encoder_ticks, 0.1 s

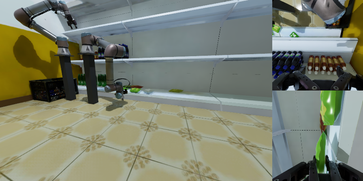R joints -17 21 71 -89 -37 -272, 266 -518 -921, 94 34 4, 4 1 -100, 27. L joints 50 -146 113 -78 -72 -36, 262 271 -36, 47 1 -88, 0 100 1, 88. Camera -991 -1208 -608, 91 35 -23, 36 -93 0
1849,2292,2853,1040,1627,-1049,27,2617,387,3336,1159,1227,1639,88

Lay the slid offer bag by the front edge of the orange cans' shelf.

1854,2271,2875,1073,1630,-1071,27,2617,387,3336,1159,1227,1639,88
